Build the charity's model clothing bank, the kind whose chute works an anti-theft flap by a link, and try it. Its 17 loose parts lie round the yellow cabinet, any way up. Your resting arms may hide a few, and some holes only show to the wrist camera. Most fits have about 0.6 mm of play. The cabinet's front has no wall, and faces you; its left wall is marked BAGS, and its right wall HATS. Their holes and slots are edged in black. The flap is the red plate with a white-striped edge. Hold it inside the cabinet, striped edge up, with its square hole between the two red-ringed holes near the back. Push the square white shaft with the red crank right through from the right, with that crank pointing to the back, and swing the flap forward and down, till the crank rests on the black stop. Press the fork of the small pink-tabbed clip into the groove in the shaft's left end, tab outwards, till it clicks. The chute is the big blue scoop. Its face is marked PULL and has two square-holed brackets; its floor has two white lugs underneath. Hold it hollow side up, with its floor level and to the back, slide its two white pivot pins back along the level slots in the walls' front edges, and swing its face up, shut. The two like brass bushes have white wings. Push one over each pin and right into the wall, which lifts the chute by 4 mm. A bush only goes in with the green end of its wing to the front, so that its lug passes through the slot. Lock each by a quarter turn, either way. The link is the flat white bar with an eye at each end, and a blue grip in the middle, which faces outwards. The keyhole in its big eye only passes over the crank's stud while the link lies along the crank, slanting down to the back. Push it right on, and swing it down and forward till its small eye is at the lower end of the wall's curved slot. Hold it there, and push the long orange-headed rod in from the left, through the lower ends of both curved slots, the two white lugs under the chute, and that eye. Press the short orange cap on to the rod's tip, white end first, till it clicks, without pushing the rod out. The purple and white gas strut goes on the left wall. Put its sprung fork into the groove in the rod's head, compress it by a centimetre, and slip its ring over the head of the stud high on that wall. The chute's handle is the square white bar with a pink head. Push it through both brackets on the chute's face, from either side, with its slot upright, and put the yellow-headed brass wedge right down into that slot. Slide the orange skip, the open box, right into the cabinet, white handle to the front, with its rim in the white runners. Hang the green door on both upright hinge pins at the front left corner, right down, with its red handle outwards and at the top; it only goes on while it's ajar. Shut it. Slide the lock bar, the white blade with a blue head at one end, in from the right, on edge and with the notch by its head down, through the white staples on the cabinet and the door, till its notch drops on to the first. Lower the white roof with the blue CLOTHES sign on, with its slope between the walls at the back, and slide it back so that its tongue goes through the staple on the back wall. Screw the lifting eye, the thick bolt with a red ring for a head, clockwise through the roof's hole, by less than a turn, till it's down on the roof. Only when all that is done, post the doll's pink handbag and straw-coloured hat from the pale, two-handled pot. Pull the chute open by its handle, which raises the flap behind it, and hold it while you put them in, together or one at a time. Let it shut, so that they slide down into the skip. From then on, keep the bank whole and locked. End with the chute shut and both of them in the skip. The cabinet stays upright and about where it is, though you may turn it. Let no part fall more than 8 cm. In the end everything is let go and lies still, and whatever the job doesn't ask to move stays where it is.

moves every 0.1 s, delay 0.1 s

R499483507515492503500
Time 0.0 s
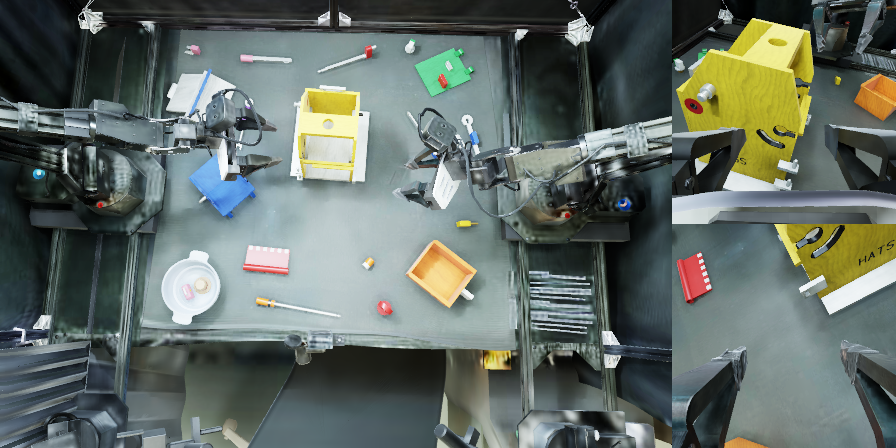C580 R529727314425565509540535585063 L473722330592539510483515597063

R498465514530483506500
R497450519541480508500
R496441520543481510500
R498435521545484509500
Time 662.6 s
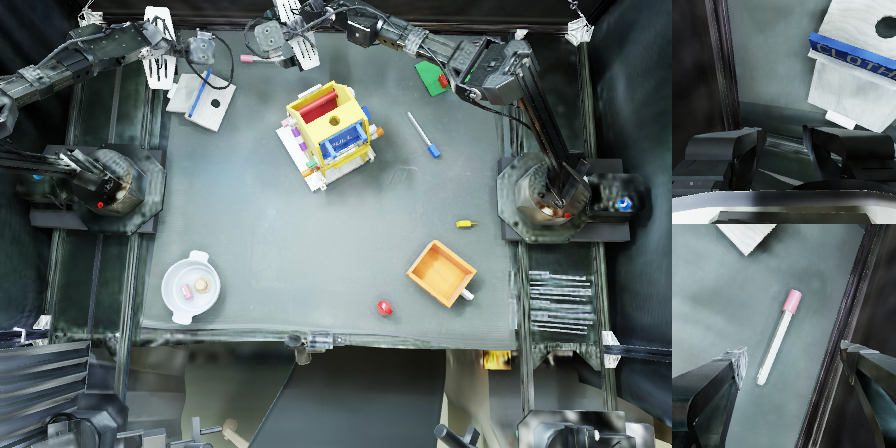C580 R462740392435576511464457583062 L409740388497591541503459591029

R500496501 L498497503
R500496501 L498496503
R500496501 L498496504
R500495501 L498497503
R500497501 L498497503
R500497501 L498497503
R500497501 L498497503
R500496501 L498496503
R500496501 L498496503
R500496501 L499496503
R500496501 L499497503
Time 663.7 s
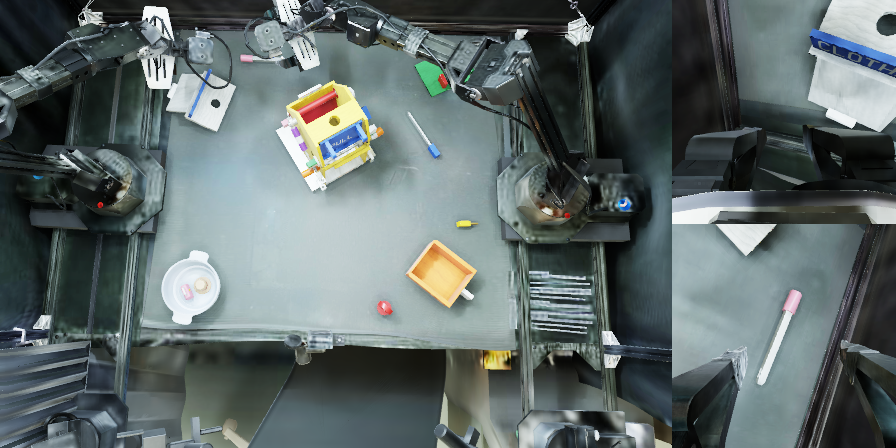C580 R462740392435576511464457583062 L408740388497591541502459591029

R500498501 L499496503
R500497501 L499496503
R500497500 L499497503
R499497500 L499497503
R500496501 L499497503
R500497501 L499496503
R500495501 L499497503
R499496500 L499497503
R500495501 L500496503
R500496501 L500496503
R500497501 L500497503
R500496501 L499497503
R502487493499499497477 L502485505504500497508
R505476487498498494477 L503473507507500495508
R507457472498496492487 L508451512512499490505
R509445459498494491500 L512436517516498487500
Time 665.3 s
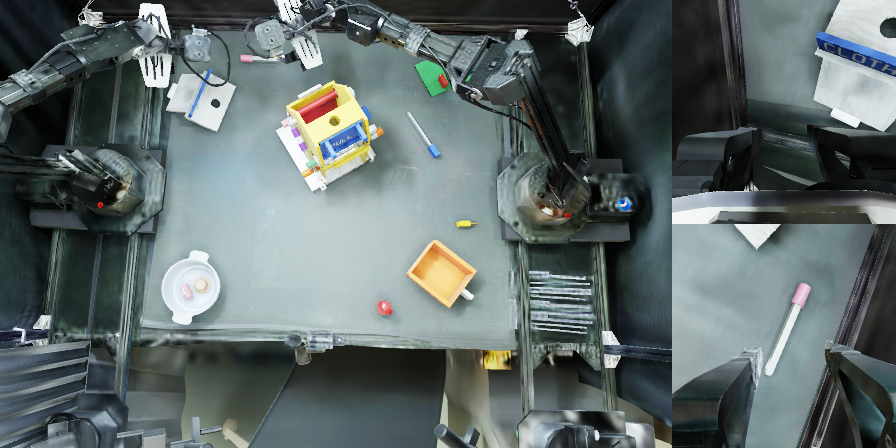C580 R464738390440580508461462584041 L409735389500589545501455589036

R509443445498493490500 L513425517518499485500
R510447439498493489500 L512423514518499485500
R513452438498494489500 L511421510517500485500
R515456438498494489500 L509421506517500485500
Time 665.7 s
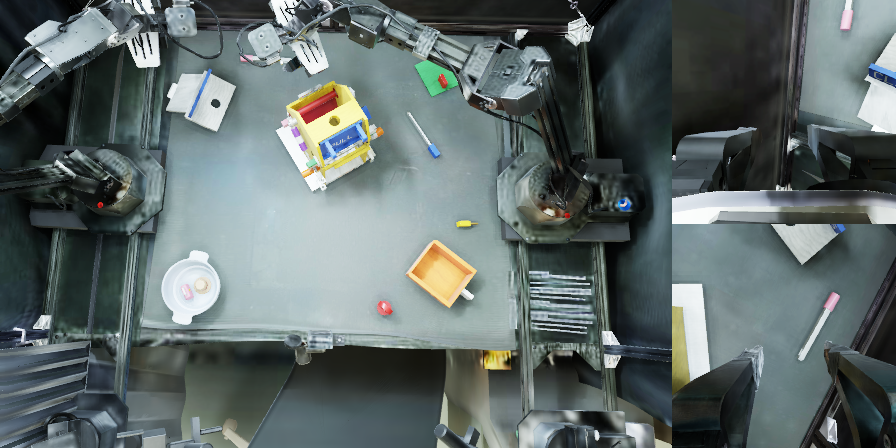C580 R469722373452588501450472582040 L413712394513578562491439579036

R516461436498494490500 L505420501516500484500
R517465434498494490500 L504420497515500485500
R517469432498494489500 L503419494515500485500
R517473431498494489500 L502420491514501485500
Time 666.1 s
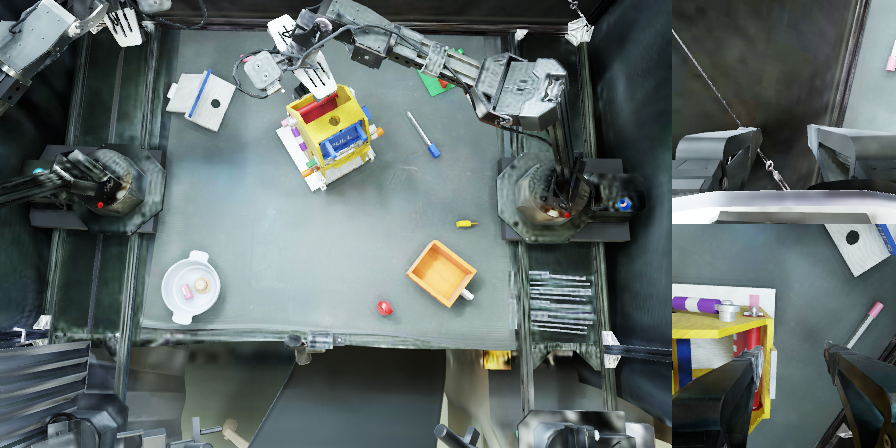C580 R476710351465593494442483580040 L414686394525562575480428566036

R518479430497494489500 L502421488513502485500
R520486430497494488500 L501421485512503485500
R520494430497493486500 L507426487509504486500
R520501430496492485500 L513429488506505487500
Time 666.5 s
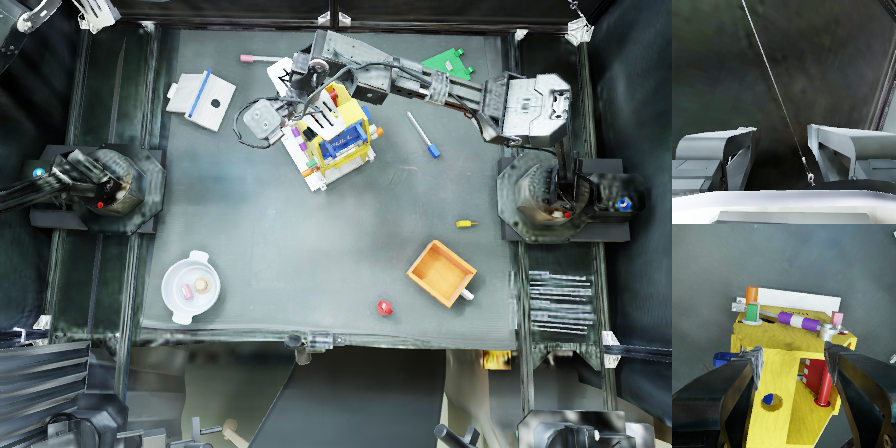C580 R483705327480597488435496576040 L414660390536545582468423556036

R516511442496493486500 L530455501498507493500
R511522456496494487500 L544480514491508498500
R505519476498496492500 L550509525487507503500
R501512489500498495500 L551527528485506506500
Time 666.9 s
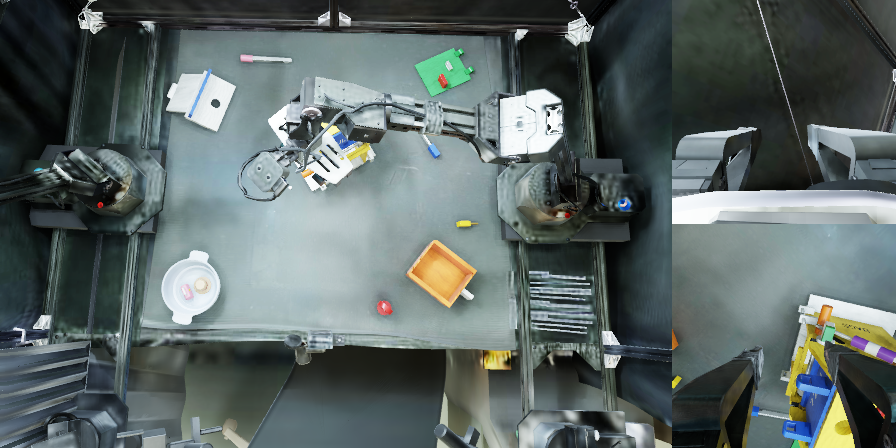C580 R488707309495598483430509571040 L424648391545545577467428561036

R500509495500499497500 L547541527484505508500
R500508496 L543547526484504509500
R499506496 L538550523485503509500
R499506496 L535552520486503509500
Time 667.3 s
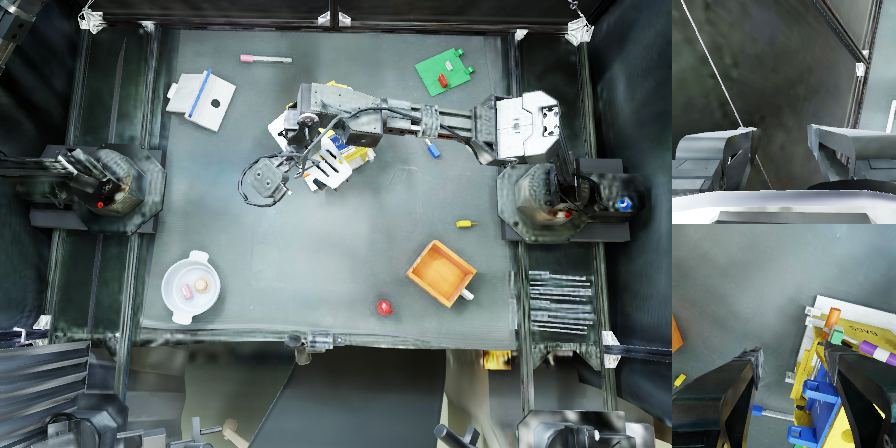C580 R488708308497598482429510570040 L440665400542565564479439576036

R499506496 L531556516486503509500
R499506496 L529557513486503509500
R499507496 L525558511486502510500
R499506496 L522559509486502510500
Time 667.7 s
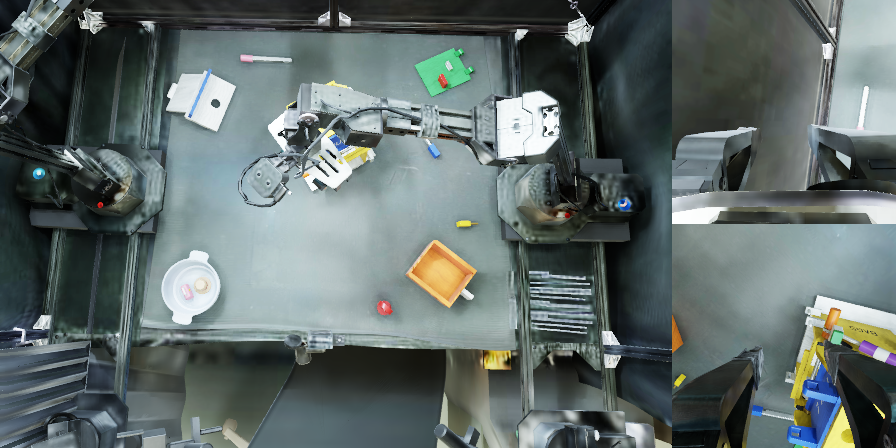C580 R488708308497598482429510570040 L449688406534580549488452587036

R499506496 L519561505487502510500
R499506496 L515561504487501510500
R499506496 L513562500487501510500
R499506496 L510565498486501511500
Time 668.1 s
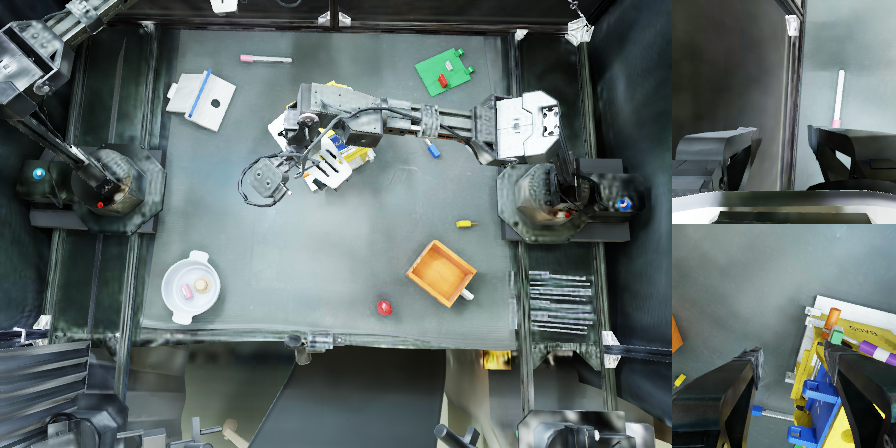C580 R488708308497598482430511570040 L454712407522592533496467594036

R499505496 L506565493486502511500
R499504496 L501563490486501511500
R500505496 L498564487486501511500
R499503496 L496564485486501511500
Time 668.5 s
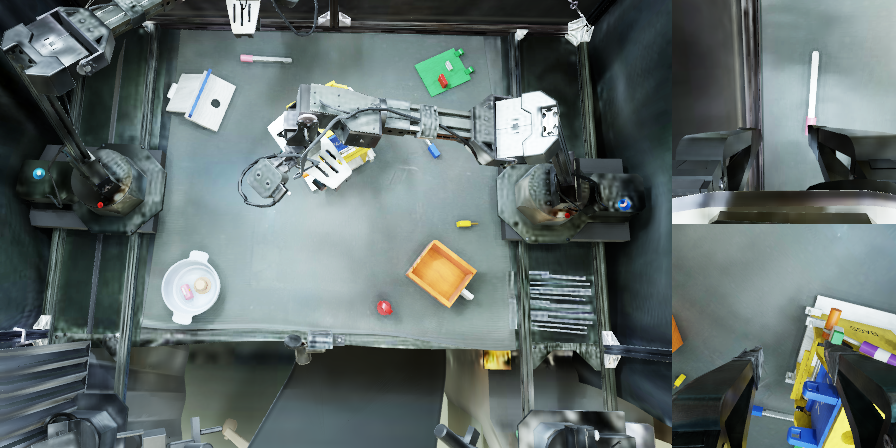C580 R488709308497598482430511570040 L454737405508598516500484599036

R500504496 L497553487488501509500
R499505497 L499542489491501507500
R499503496 L501522494495501504500
R499503496 L503505498
